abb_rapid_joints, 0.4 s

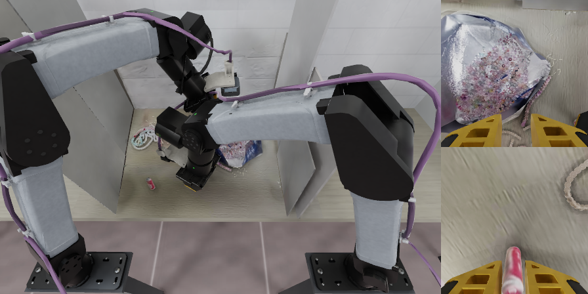R joints 60 117 86 -48 0 -1, 209 60 41, 9 17 -98, 88 -47 0, 13. L joints -33 114 106 -65 23 51, 333 9 167, 1 -48 -87, -100 -3 0, 18. Camera -81 -9 549, 62 1 -78, 0 -100 -1
T_ROB_R: MoveAbsJ [60.4,116.7,86.0,-48.2,-0.4,-1.4], vmax, fine, tool0;
T_ROB_R: g_MoveTo 13.0;
T_ROB_L: MoveAbsJ [-33.5,113.5,105.7,-64.6,23.4,50.8], vmax, fine, tool0;
T_ROB_L: g_MoveTo 18.3;

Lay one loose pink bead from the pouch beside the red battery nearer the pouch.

T_ROB_R: MoveAbsJ [60.4,116.8,85.9,-48.0,-0.4,-1.4], vmax, fine, tool0;
T_ROB_R: g_MoveTo 28.0;
T_ROB_L: g_MoveTo 17.5;
